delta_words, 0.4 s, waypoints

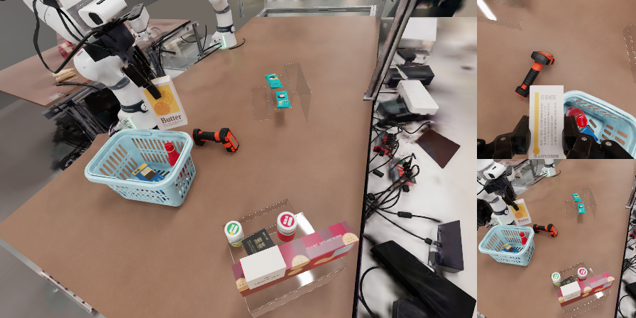R -280 296 559, 25 97 5, 22 -1 -98, 32. Camera 643, -9 75 66, 99 13 0

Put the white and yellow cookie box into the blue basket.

R left 97 near 84 tipnear 1 ccw 2 close 1
